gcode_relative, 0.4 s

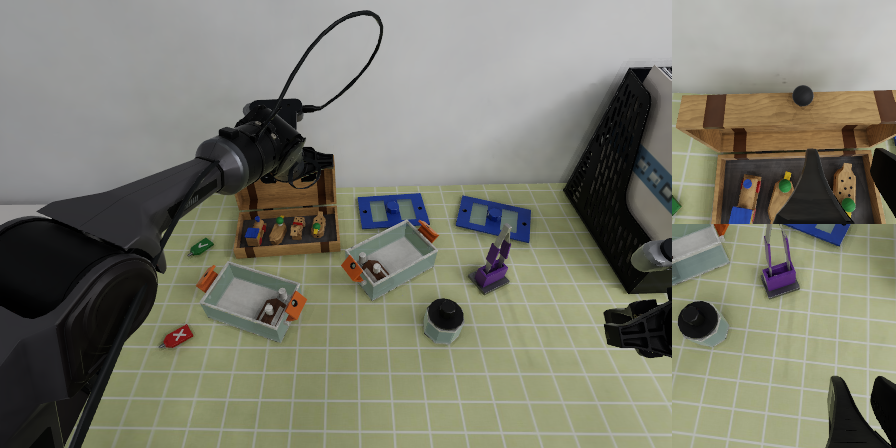R 225 -279 164, 57 5 -82, 9 -100 0, 21. L 524 132 148, 66 2 -75, 3 -100 0, 37. Camera 13 42 567, 67 2 -74, 0 -100 -3

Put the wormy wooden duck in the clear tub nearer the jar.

T2 G91 G1 X-12.3 Y-16.3 Z-37.0 A0.2 B7.4 C-0.9 S38.1
